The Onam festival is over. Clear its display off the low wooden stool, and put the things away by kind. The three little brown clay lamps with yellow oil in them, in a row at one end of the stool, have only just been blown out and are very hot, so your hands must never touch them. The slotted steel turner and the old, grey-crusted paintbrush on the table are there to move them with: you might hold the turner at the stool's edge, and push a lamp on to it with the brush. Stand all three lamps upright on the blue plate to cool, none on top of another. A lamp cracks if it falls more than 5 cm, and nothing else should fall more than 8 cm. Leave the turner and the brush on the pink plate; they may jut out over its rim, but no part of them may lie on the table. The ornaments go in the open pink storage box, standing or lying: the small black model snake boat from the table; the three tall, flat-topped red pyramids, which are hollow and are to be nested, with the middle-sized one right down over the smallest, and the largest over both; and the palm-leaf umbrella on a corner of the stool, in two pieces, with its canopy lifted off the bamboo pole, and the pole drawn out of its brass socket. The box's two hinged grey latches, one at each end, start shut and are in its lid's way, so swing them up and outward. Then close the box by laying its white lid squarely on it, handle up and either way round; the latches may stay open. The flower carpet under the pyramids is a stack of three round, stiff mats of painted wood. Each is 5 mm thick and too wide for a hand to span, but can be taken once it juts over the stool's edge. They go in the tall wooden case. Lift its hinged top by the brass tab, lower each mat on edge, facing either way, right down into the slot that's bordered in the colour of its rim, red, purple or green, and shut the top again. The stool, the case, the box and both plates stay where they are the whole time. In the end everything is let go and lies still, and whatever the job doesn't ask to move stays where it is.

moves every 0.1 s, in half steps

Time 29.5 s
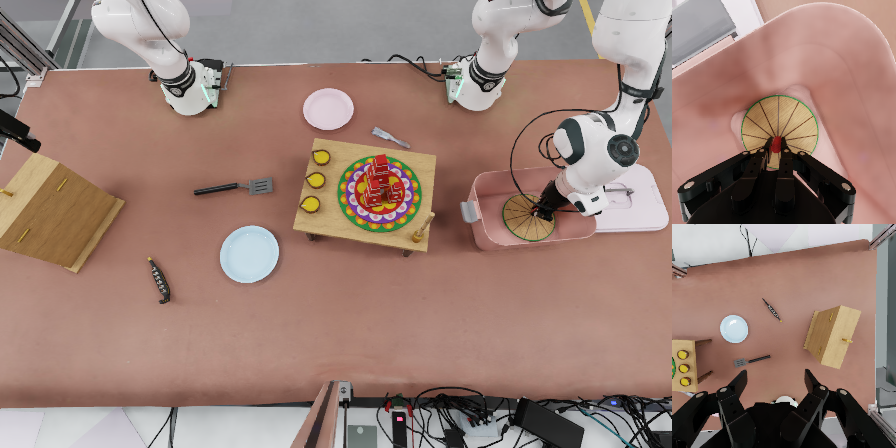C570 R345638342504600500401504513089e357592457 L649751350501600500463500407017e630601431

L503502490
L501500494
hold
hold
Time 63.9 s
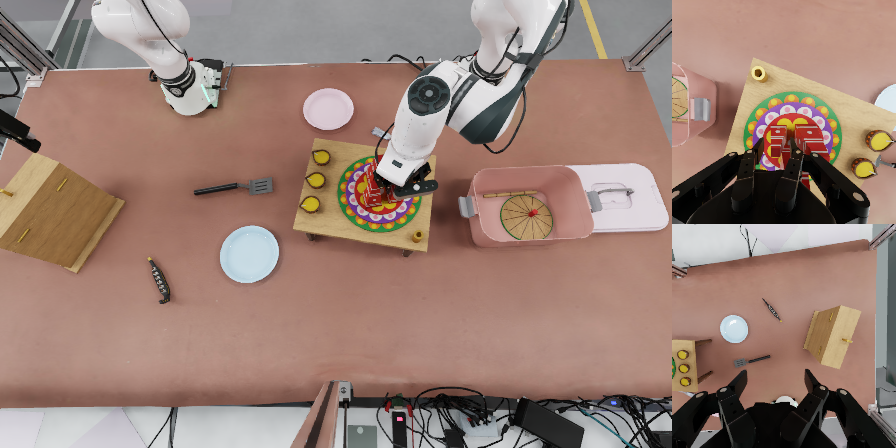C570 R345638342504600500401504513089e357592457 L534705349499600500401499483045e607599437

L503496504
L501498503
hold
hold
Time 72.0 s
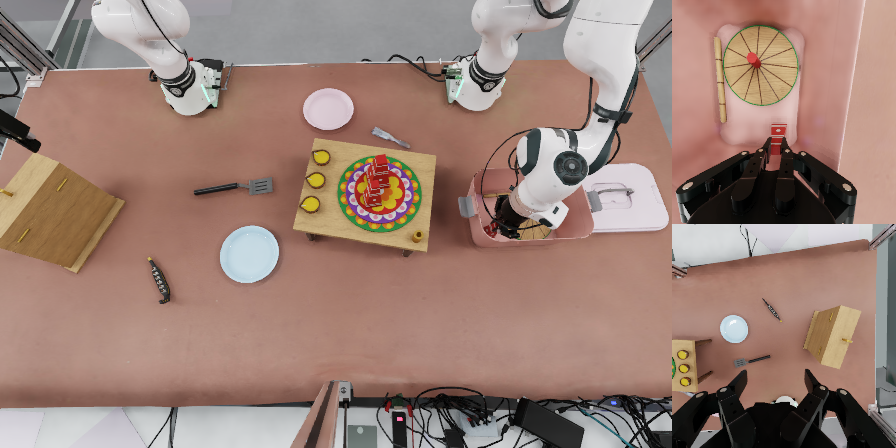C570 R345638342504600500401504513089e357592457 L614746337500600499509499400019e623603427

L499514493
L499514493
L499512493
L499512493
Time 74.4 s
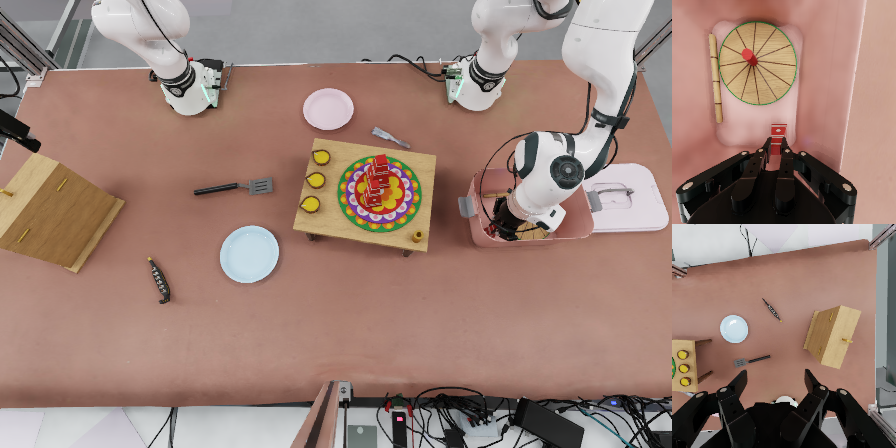C570 R345638342504600500401504513089e357592457 L613748336500600499509499400019e623604425

L502498501500500500519
L502498501500500500519
L502498501500500500519
L502498501500500500512
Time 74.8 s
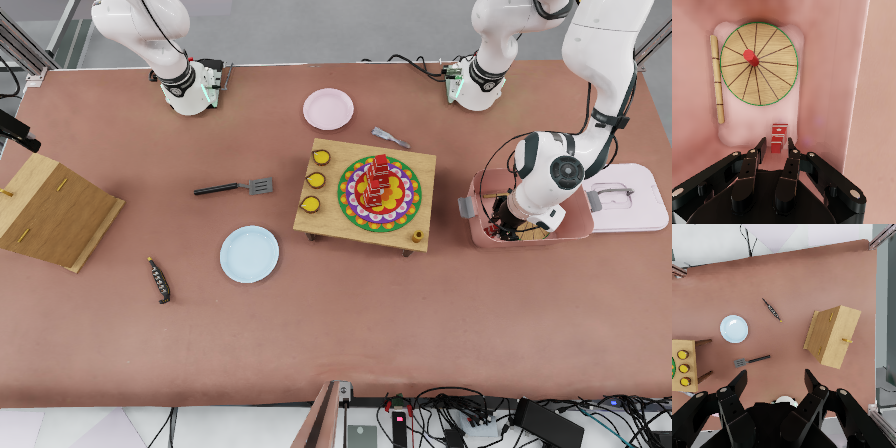C570 R345638342504600500401504513089e357592457 L613748336501600500509500400038e623604425

L502498496
hold
hold
hold
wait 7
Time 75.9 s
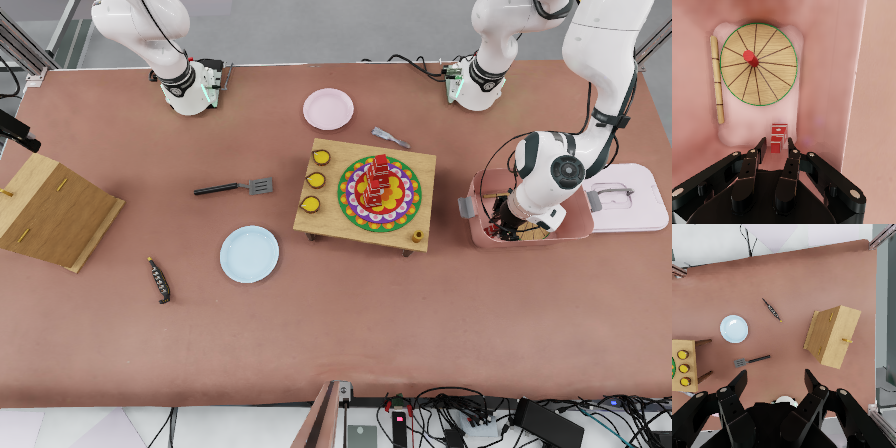C570 R345638342504600500401504513089e357592457 L613747336501600500509500400038e623604426

L501454498500500500513
L501410498500500500513
L500368500500500500513
L497342505
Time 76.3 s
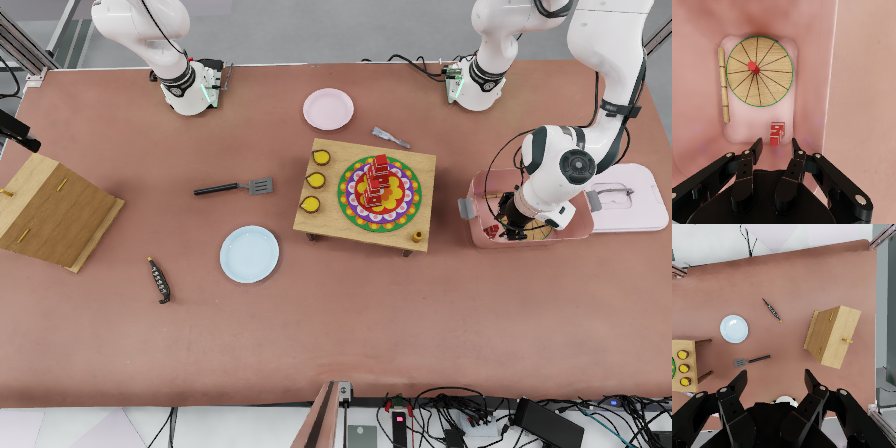C570 R345638342504600500401504513089e357592457 L615737334502600499509499400051e623601431

L473346514
L449364522
L419402525503498508500
L398434526505498509500
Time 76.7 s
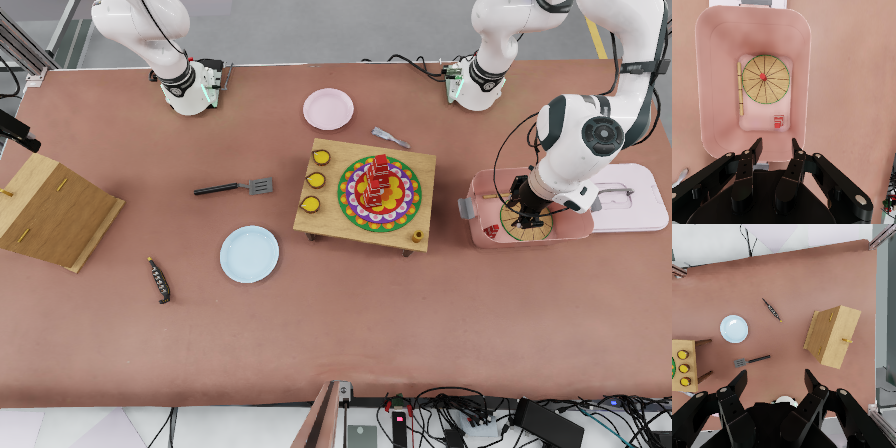C570 R345638342504600500401504513089e357592457 L611715335504600497509497400051e621596443

L390456524505496509500
L388464524505496507500
L391464523505496507500
L392460521505496507500
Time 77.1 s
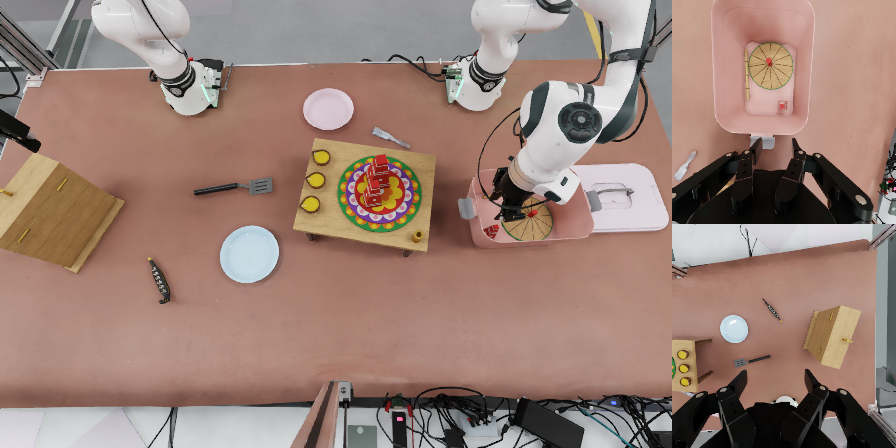C570 R345638342504600500401504513089e357592457 L597709337504600497509497400051e619595446

L420470519505496509500
L420468519505496509500
L416466521505496509500
L405460522505496507500
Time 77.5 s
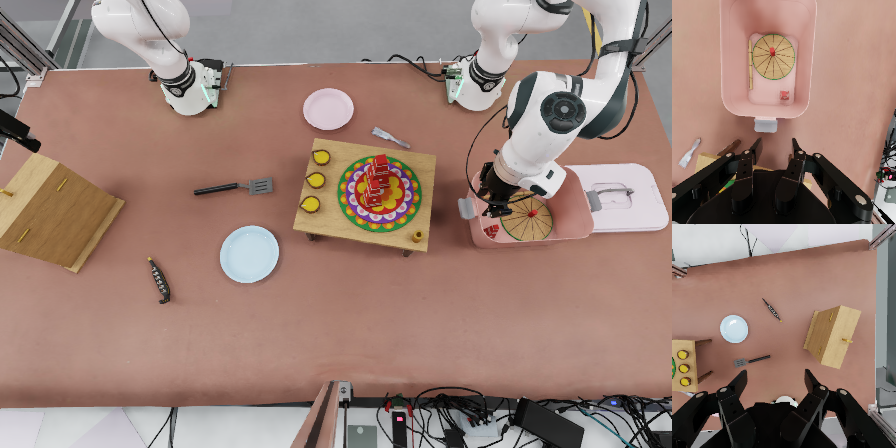C570 R345638342504600500401504513089e357592457 L588704338504600497511497401051e617594447

L421470521505496507500
L416468521505498507500
L413466522507496508500
L404462524507496508500
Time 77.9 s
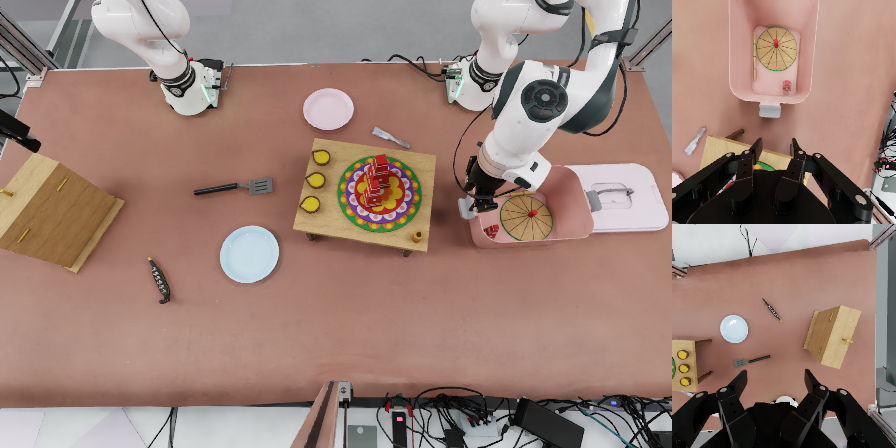C570 R345638342504600500401504513089e357592457 L579699339504600497511496401051e616594448

L421470521507498508500
L414470521505498507500
L412470521507496508500
L401466521507496508500
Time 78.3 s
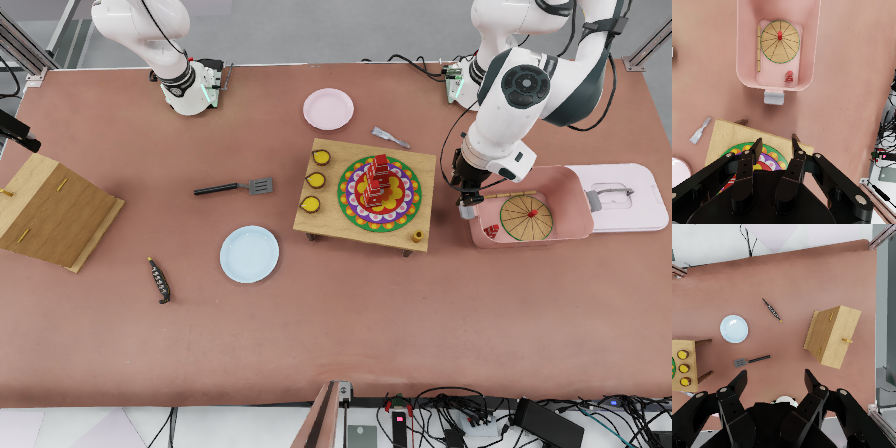C570 R345638342504600500401504513089e357592457 L568693341503600496513496401051e614594449

L418476518507498508500
L414476516508498506500
L410478516508498506500
L399474515508498506500
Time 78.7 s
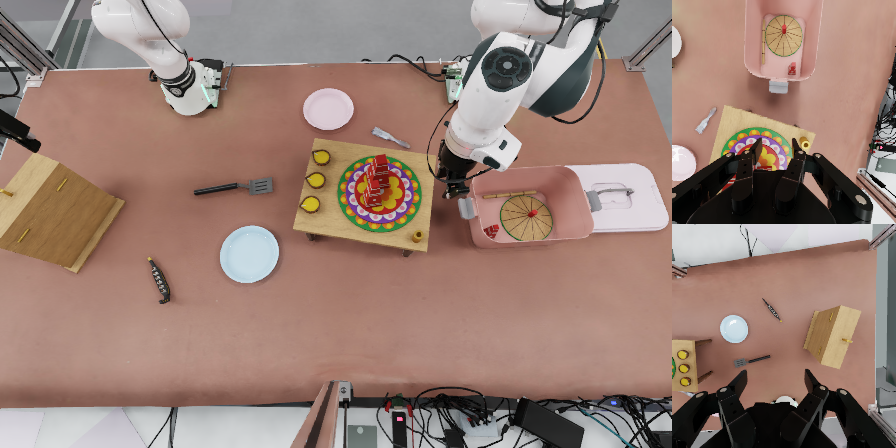C570 R345638342504600500401504513089e357592457 L558687343503600496514496401051e613594449

L386478515508498506500
L382484514508498506500
L385490513509498504500
L386500509509498504500
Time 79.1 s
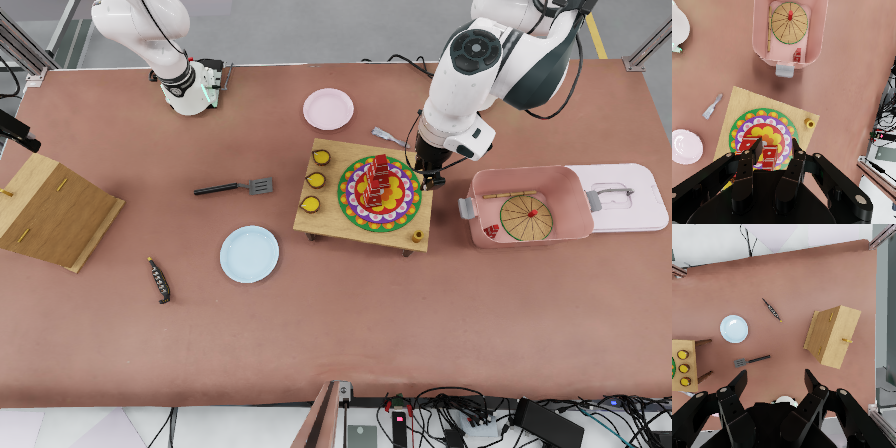C570 R345638342504600500401504513089e357592457 L544682346501600497515496401051e610596446

L387506507508498502500
L393512506506498501500
L417514502506500501500
L428516503506500501500
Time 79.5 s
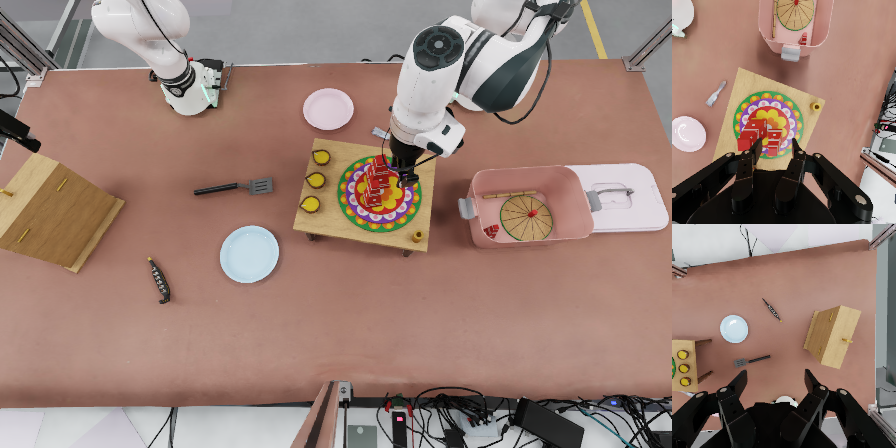C570 R345638342504600500401504513089e357592457 L531681347500600497516497401051e607598441

L439516502507500499500
L443516503507500499500
L445516504
L449516504
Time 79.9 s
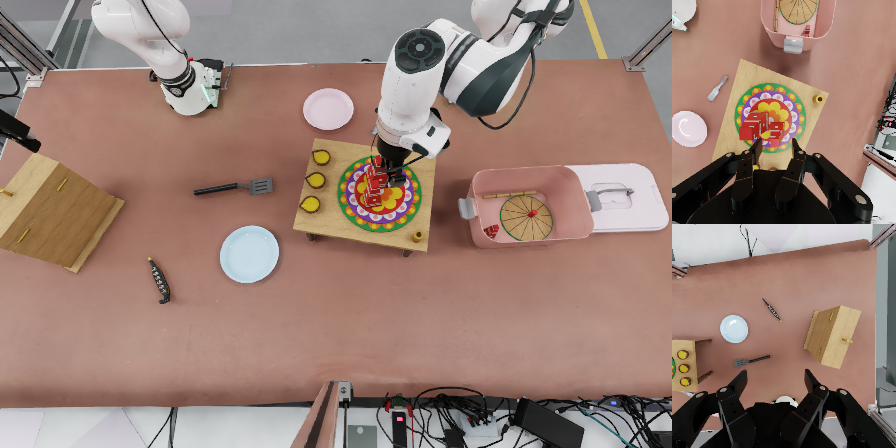C570 R345638342504600500401504513089e357592457 L525682347500600498517498401051e604600438

L454516502
L461514503
L462514504
L462514504
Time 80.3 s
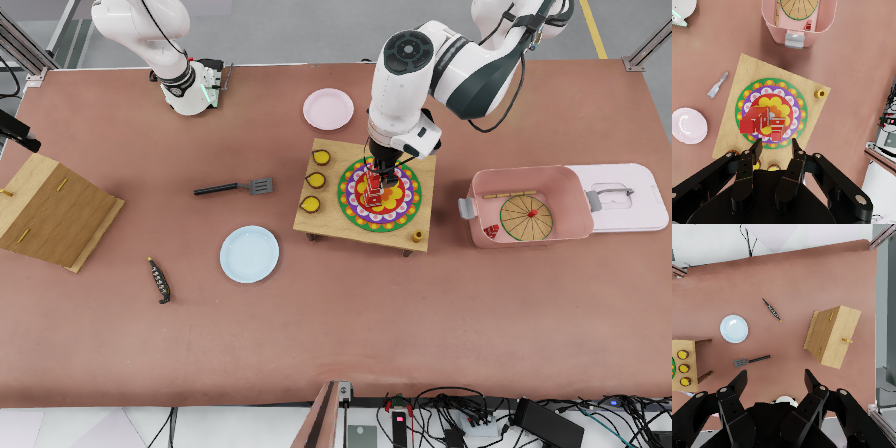C570 R345638342504600500401504513089e357592457 L521682348500600498517498401051e603601436

L464514505
L469514505
L474514503
L479512503
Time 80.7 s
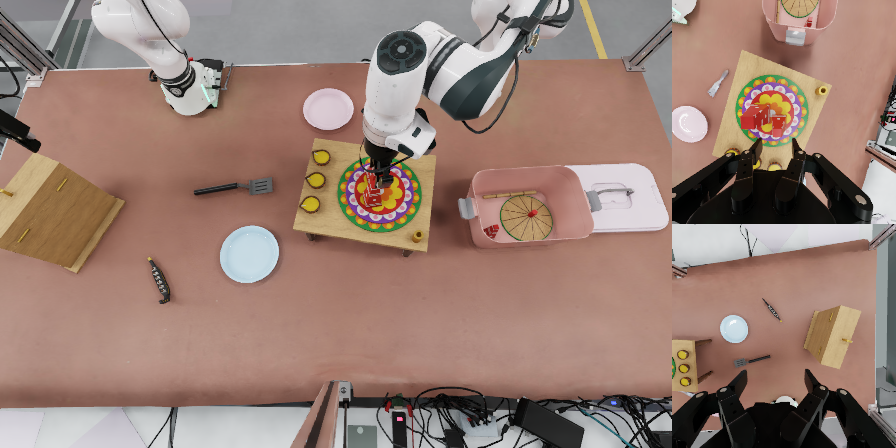C570 R345638342504600500401504513089e357592457 L519683348500600498517498401051e602601435

L483512503
L483512503
L483512503
L483512503
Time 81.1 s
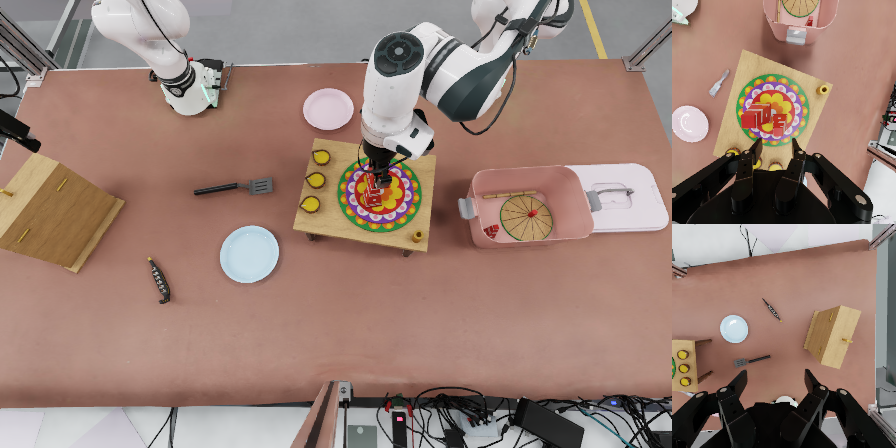C570 R345638342504600500401504513089e357592457 L518683348500600499517499401051e602602434

L488510501
L494506499
hold
L502496501
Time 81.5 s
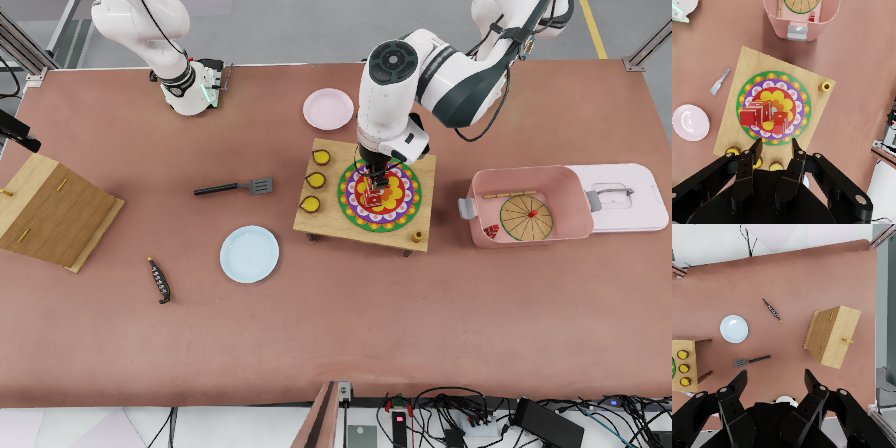C570 R345638342504600500401504513089e357592457 L517685348500600501516501401051e601603432

L504494502
L504496502
L503498504
L503498504
L503498504
L505498504
L505498503
L505498503
L505498503
L505498503
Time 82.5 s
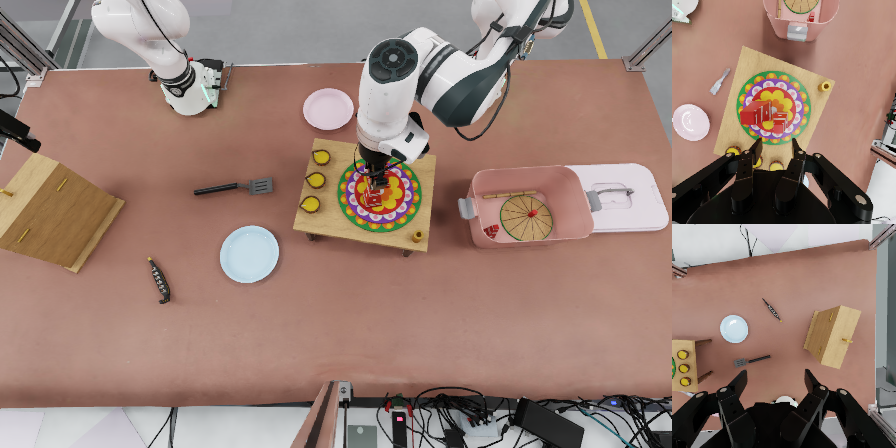C570 R345638342504600500401504513089e357592457 L517684348500600501516501401051e601603432

L505500503
L504502502
L504502502
hold
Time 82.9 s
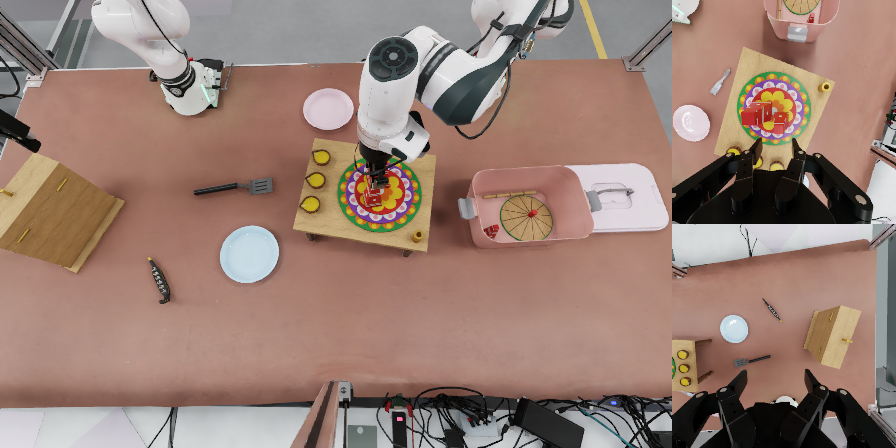C570 R345638342504600500401504513089e357592457 L517684348500600501516501401051e601603433

hold
hold
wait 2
L505526498
L510546498
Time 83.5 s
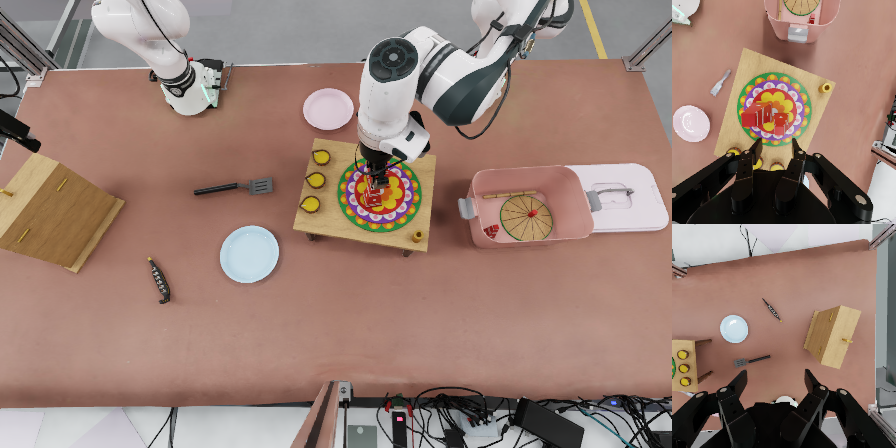C570 R345638342504600500401504513089e357592457 L518685349501600501516501401051e601603433

L512558499
L511558501
L509548500
L507536499
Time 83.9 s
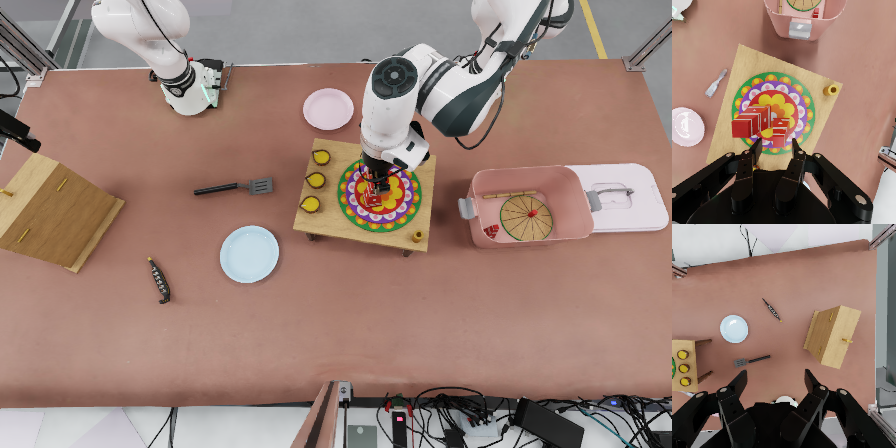C570 R345638342504600500401504513089e357592457 L519694349501600501517501401051e601603433

L504526497
L502522496
L500520496
L498518495
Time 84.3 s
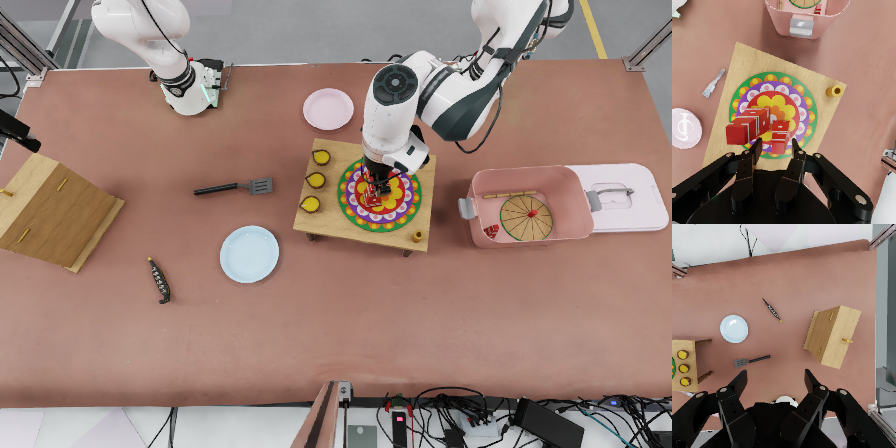C570 R345638342504600500401504513089e357592457 L520697349501600501517501401051e601603433

L498520495
L496518494
L496512494
L495508493
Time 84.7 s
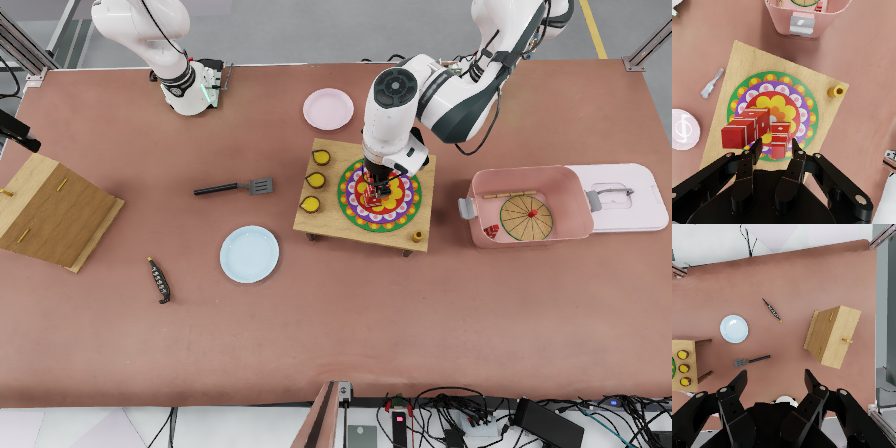C570 R345638342504600500401504513089e357592457 L520699350501600501517501401051e601603433

L495506493
L495504493
L495504493
L495504493
L495504496
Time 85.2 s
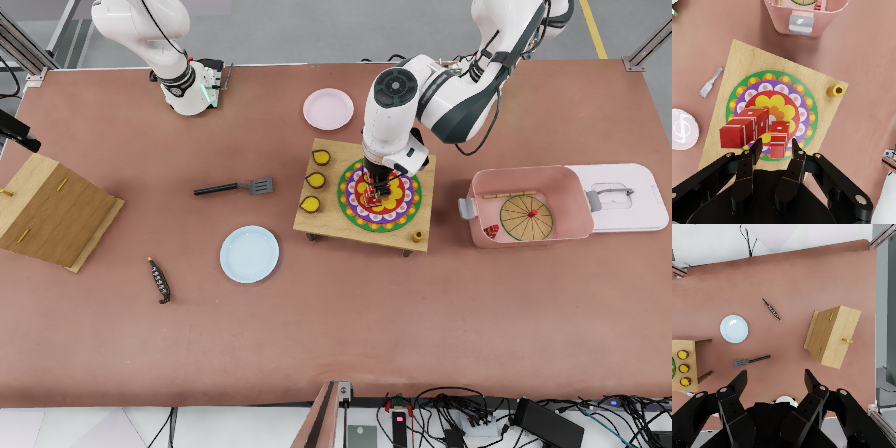C570 R345638342504600500401504513089e357592457 L520699349501600500517500401051e601603433

L495504496
L497504496
L496504498
L496504498
L496502498
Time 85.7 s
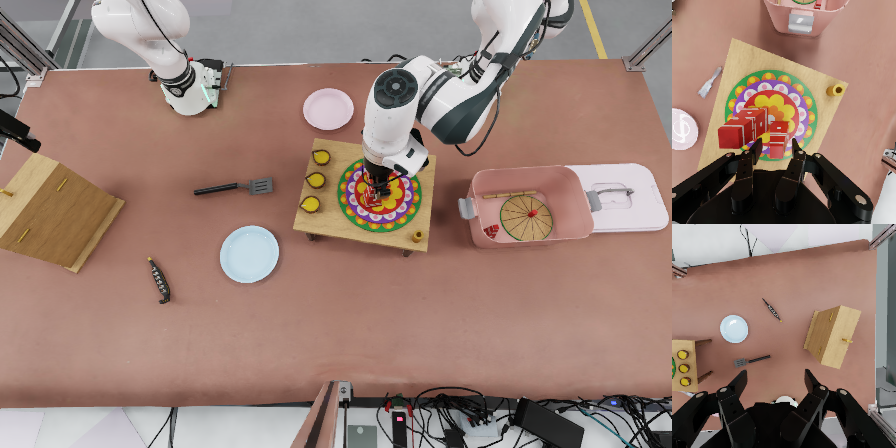C570 R345638342504600500401504513089e357592457 L520700349501600500517500401051e601603432

hold
hold
hold
L498498499
L498498499
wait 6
L499500502500500500460
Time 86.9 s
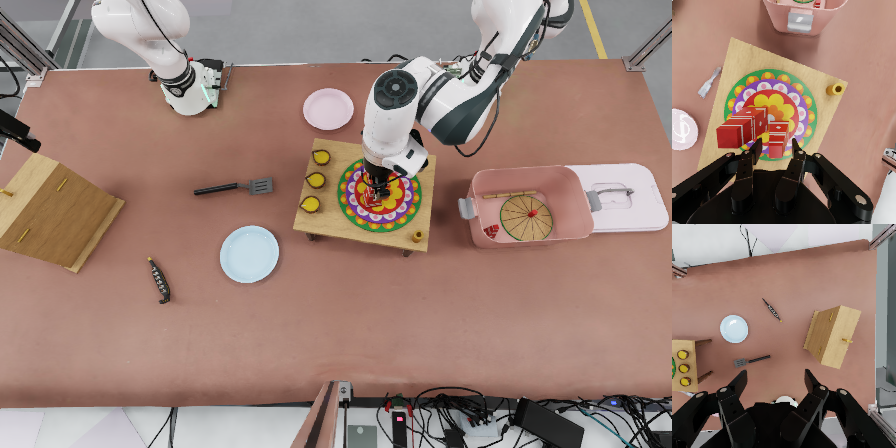C570 R345638342504600500401504513089e357592457 L520700349500600500516500401051e601603432

L499500502500500500460
L500500500500500500460
L500498500500500500466
L500500500500500500475
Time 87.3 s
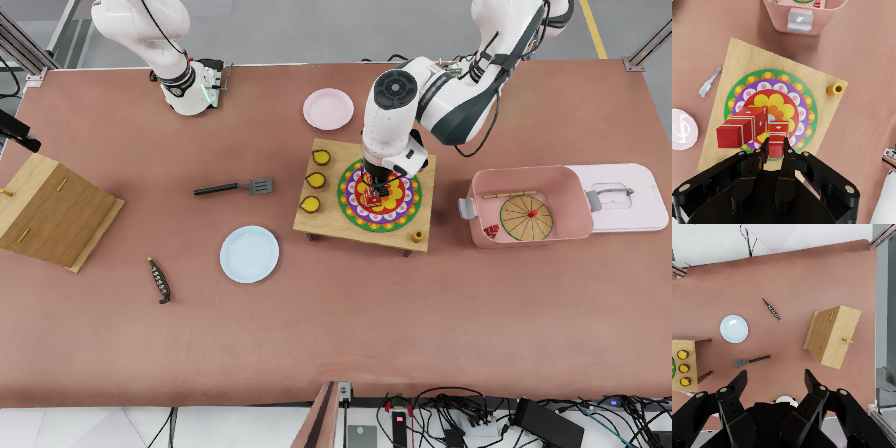C570 R345638342504600500401504513089e357592457 L520700349500600500516500401026e601603432

L500500500500500500475
L500500500500500500475
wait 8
L500450500
L500402500
L501360503
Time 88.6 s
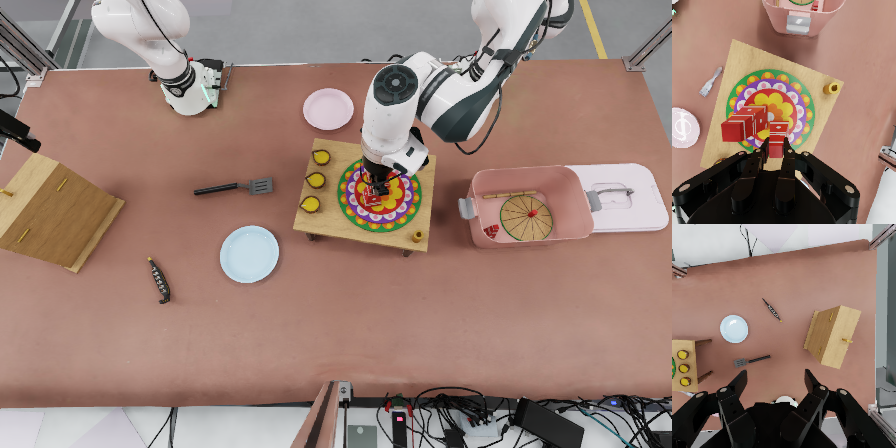C570 R345638342504600500401504513089e357592457 L519694348500600500516500401026e601603432

L504332506
L515332510
L522342513
L548394512504502502490
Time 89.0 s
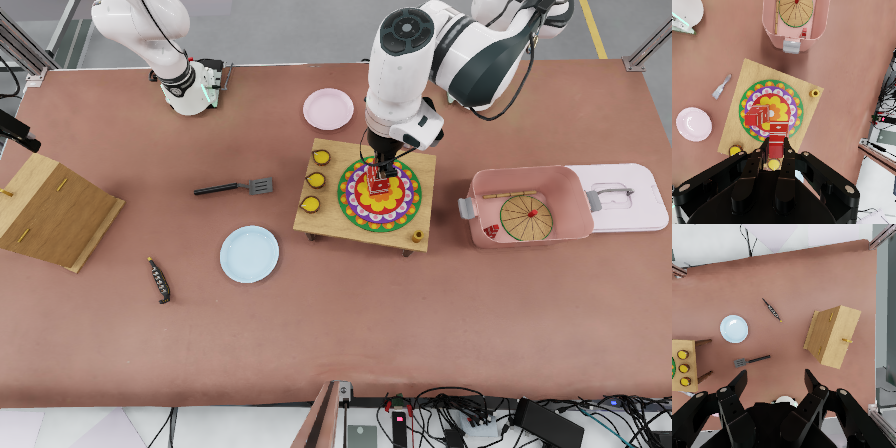C570 R345638342504600500401504513089e357592457 L521671346502600498516498401026e602601435

L569442509
L586478506505502504490
L596500509506502505490
L602510514506502505490
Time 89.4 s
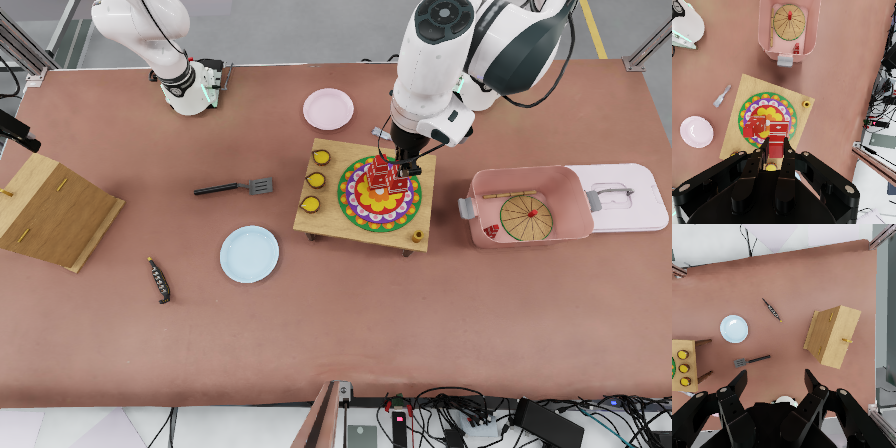C570 R345638342504600500401504513089e357592457 L533666343502600499514498401026e606599438

L601512516505500504490
L574508521
L572512522501500507490
L573518520501500507490
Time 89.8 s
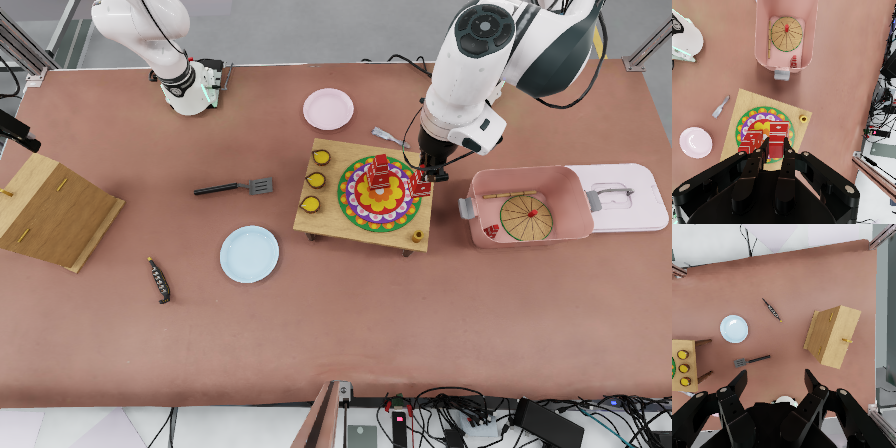C570 R345638342504600500401504513089e357592457 L545668341504600500513499401026e609597442

L584526519501500507490
L571520519501500507490
L572522517500500509490
L574524518500500509490
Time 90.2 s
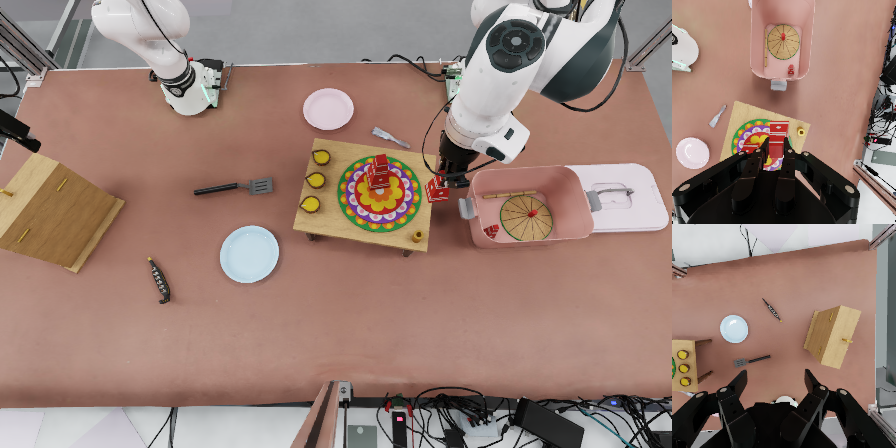C570 R345638342504600500401504513089e357592457 L557673340504600500511499401026e612596445

L581530517500500509490
L566524519500498509490
L567524517500498509490
L569524518500498509490
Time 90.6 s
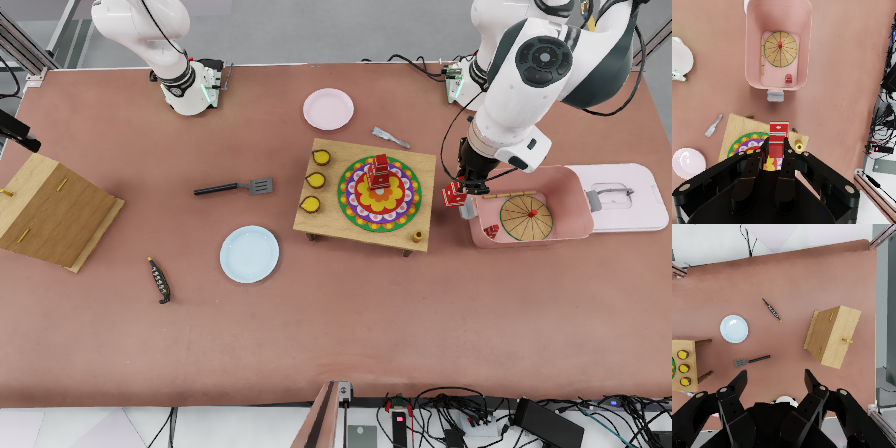C570 R345638342504600500401504513089e357592457 L568678339504600500511499401026e614595447

L577528515500500509490
L563522517500500509490
L565524516499498511490
L568524515499498511490
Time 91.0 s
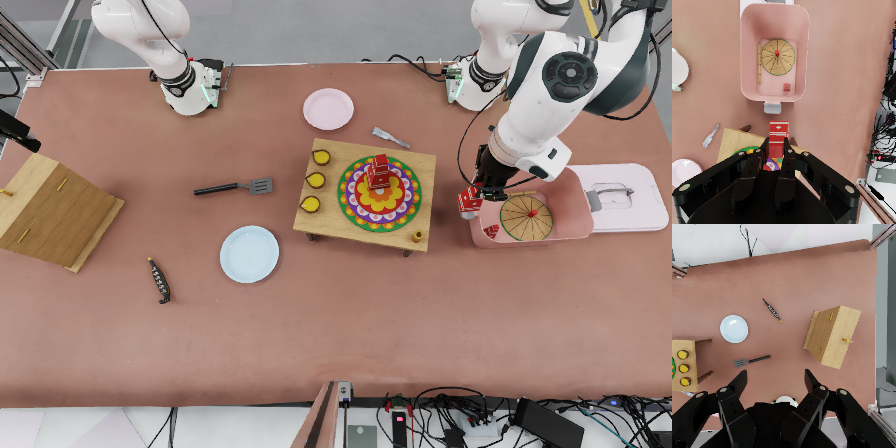C570 R345638342504600500401504513089e357592457 L579683337504600500509500400026e616594449

L575528514499500511490
L561520516499498511490
L564522515497498510490
L566522515497498510490
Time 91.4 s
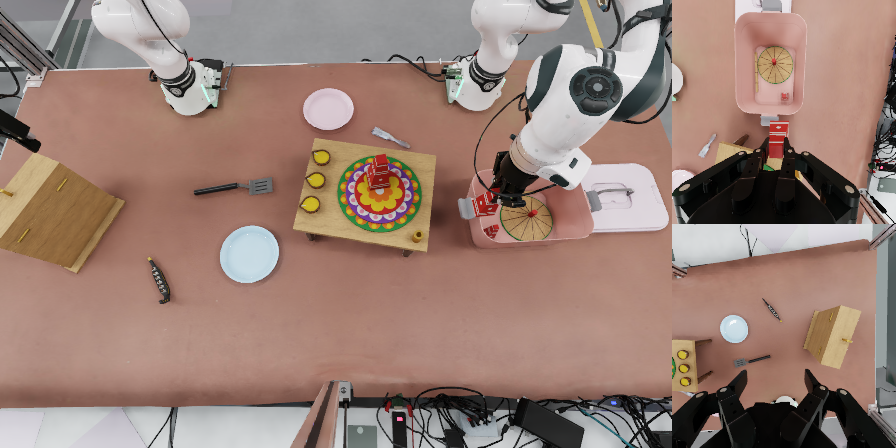C570 R345638342504600500401504513089e357592457 L590688336504600501508500400026e618594449

L573526514497500510490
L560520514498498508490
L562522515498498508490
L563524513498498508490
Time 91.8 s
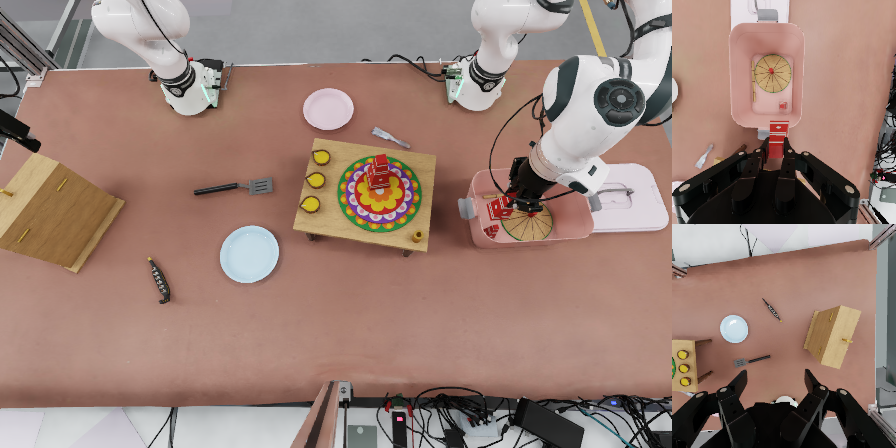C570 R345638342504600500401504513089e357592457 L600692335504600501508501400026e619594449

L573530509498500508490
L557522510498498508490
L547540508498498508490
L537558507498498508490
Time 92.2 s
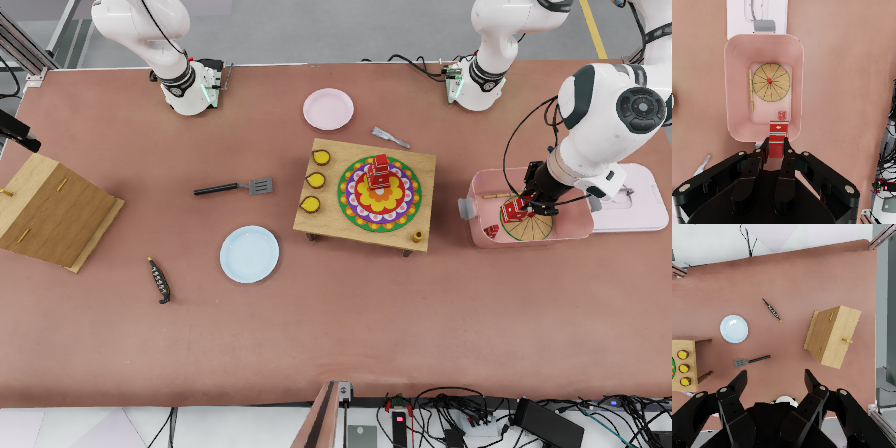C570 R345638342504600500401504513089e357592457 L611696335504600501507501400026e621594449

L523560507498498508490
L514576507498498508490
L505586507498498508490
L499582506498496508490
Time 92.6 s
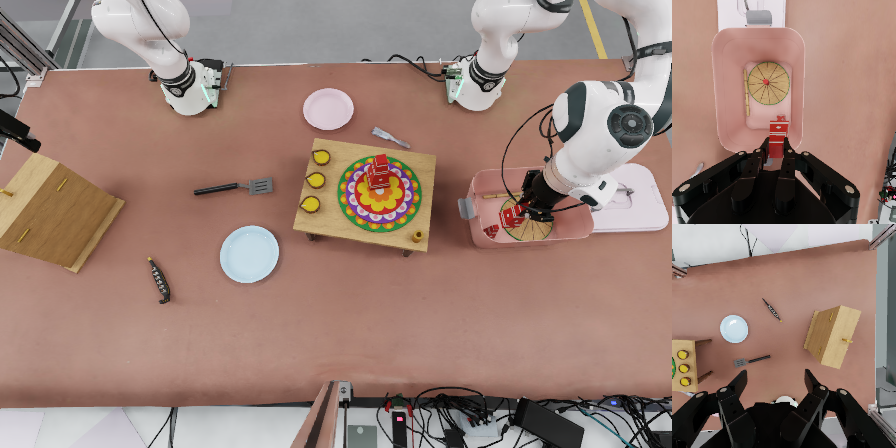C570 R345638342504600500401504513089e357592457 L614708334503600500506500400026e621595445

L498588508499496506490
L498590508499496506490
L501566507497496505490
L501566507498496504490
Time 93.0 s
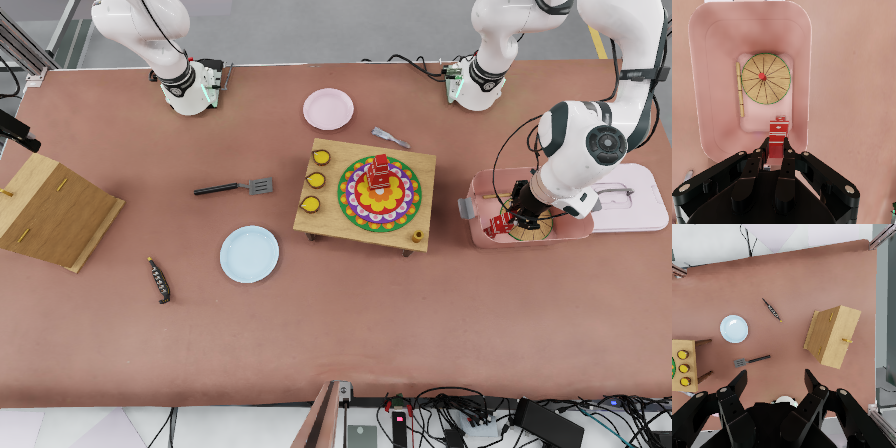C570 R345638342504600500401504513089e357592457 L613721335502600501505501400026e622597439

L503568508498496504490
L505572507
L505574507
L507564508
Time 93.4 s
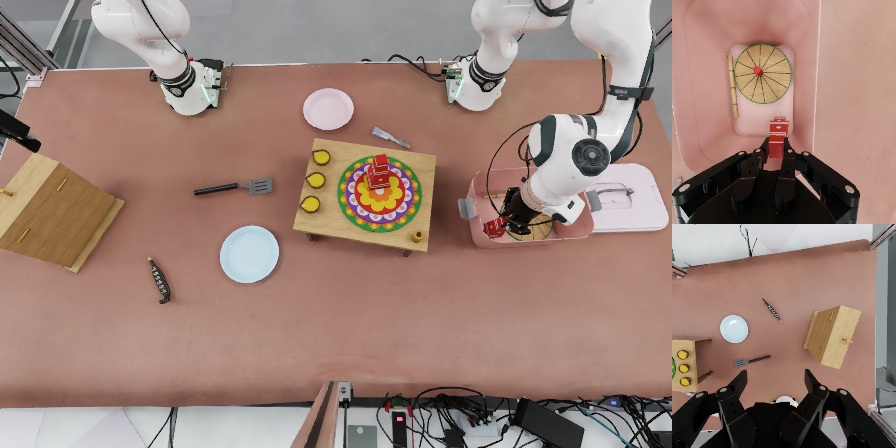C570 R345638342504600500401504513089e357592457 L613731335501600501505501400026e622599434

L507554508
L510542507
L510532507
L510524507
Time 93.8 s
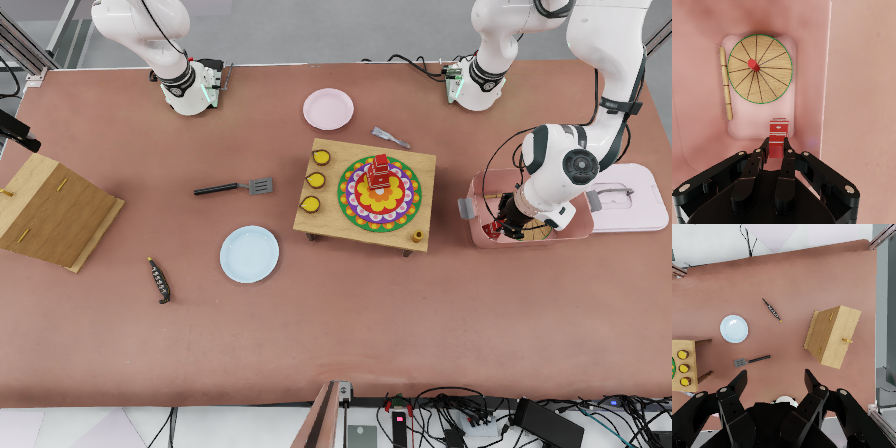C570 R345638342504600500401504513089e357592457 L612738334500600501506501400026e622602430

L512518508
L512516508
L511516510
L511518510
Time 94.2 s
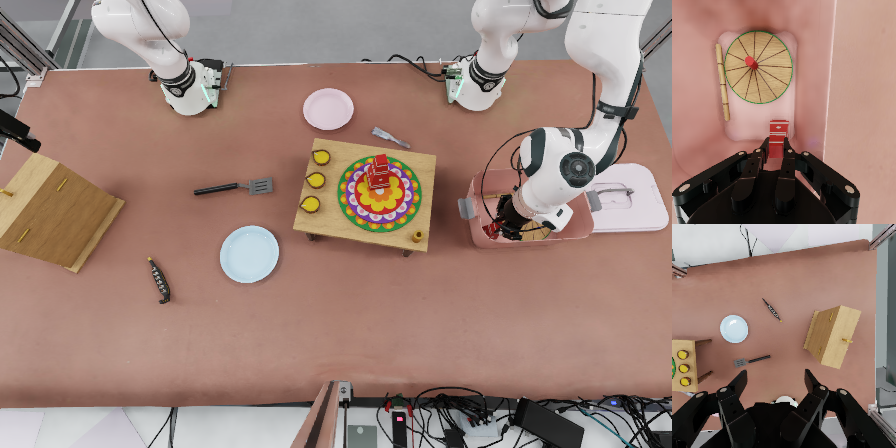C570 R345638342504600500401504513089e357592457 L612741334500600501506501400026e622602428

L511518510
L512514508
L512508508
L512502508
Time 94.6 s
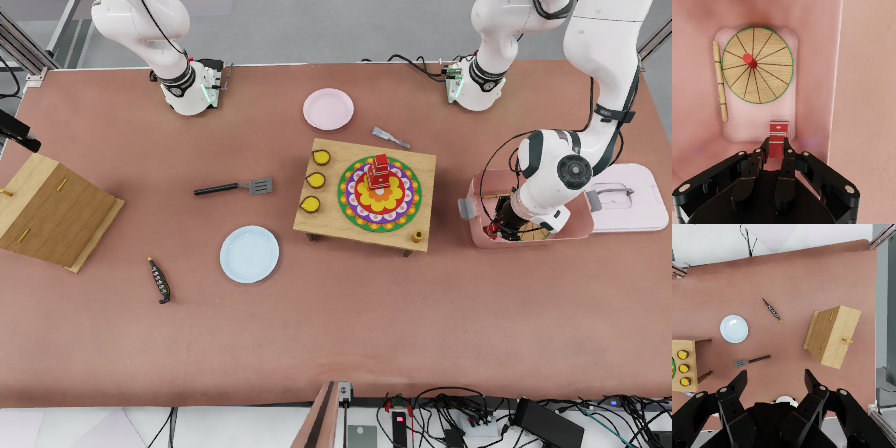C570 R345638342504600500401504513089e357592457 L612743335499600501506501400026e622603427

L512500508
L512498508
L509498509
L505496509
